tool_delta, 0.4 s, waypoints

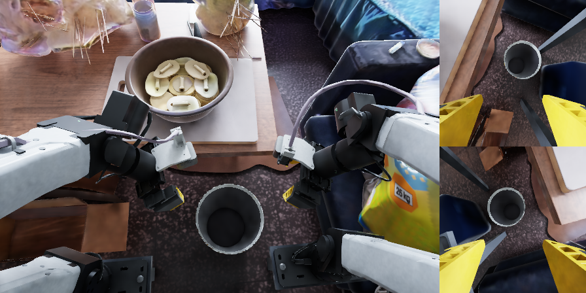R 182 504 179, -44 90 1, 28 13 95, 89. L -89 503 173, 47 88 6, 36 -13 -92, 90. Camera 983, 3 89 45, 100 -4 0

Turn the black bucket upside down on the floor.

R464485552502502470505 L472522561498498528501
